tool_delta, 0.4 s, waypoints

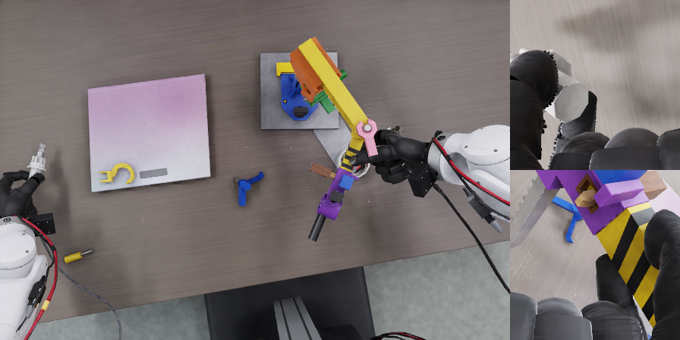R 170 945 91, -99 0 13, 0 -100 -5, 23, tips 11 -124 195, 14 -161 190, -3 -123 118, 10 -123 107, 23 -120 99. L -467 1108 78, 38 40 84, -71 70 -1, 17, tips -17 127 194, -18 153 192, -27 122 116, -12 121 111, 6 120 104. Camera 1167, 0 100 8, 100 0 0

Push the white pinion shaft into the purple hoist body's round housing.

R478498476499511500477t499500500i500500500l500500500 L500500500500500500483t500500500i500500500m500500500
